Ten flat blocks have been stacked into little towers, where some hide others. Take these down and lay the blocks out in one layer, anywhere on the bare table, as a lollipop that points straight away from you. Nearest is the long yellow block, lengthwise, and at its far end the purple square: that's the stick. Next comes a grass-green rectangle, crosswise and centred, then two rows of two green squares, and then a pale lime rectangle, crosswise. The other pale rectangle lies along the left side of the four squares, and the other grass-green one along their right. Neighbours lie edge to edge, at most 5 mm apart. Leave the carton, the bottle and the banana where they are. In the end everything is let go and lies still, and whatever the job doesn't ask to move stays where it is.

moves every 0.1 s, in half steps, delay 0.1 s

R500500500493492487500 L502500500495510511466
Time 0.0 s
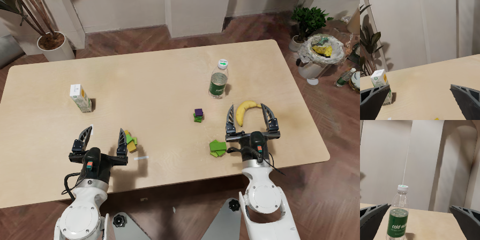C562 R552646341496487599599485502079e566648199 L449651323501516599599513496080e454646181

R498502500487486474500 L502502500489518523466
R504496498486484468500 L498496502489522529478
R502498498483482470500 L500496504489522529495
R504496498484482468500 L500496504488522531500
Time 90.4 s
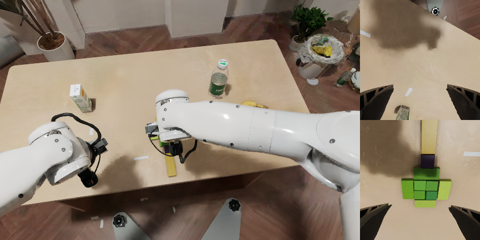C562 R494666332494594534401500483078e570587281 L434662306480594528418500443070e396581231

done
